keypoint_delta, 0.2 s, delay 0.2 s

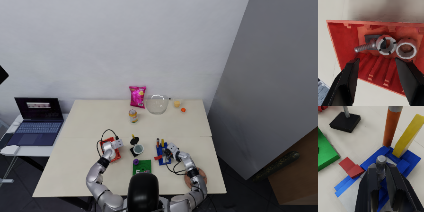R 58 1016 471, -72 51 48, 56 1 83, 11. L -321 1008 485, -18 91 37, 41 42 -81, 48. Camera 1089, 1 76 65, 100 -2 0

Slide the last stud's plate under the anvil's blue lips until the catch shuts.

R497501512505501509493500491 L500500500502502497499498504
